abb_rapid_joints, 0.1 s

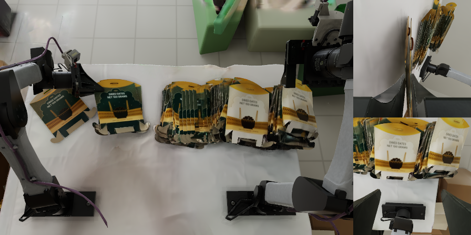R joints -10 84 110 -87 -6 -10, 274 -346 325, 49 2 -87, 3 -100 -1, 87. L joints 10 125 74 -31 68 -10, 377 215 60, 21 -90 -37, 11 -36 93, 8. Camera -32 -33 898, 34 -2 -94, 0 -100 2
T_ROB_R: MoveAbsJ [-10.4,84.4,110.1,-86.9,-6.3,-10.3], vmax, fine, tool0;
T_ROB_R: g_MoveTo 87.0;
T_ROB_L: MoveAbsJ [10.2,124.9,73.8,-31.1,68.0,-9.8], vmax, fine, tool0;
T_ROB_L: g_MoveTo 7.6;

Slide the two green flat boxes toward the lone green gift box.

T_ROB_L: MoveAbsJ [11.3,125.1,73.7,-30.9,68.6,-8.8], vmax, fine, tool0;
T_ROB_L: g_MoveTo 0.0;
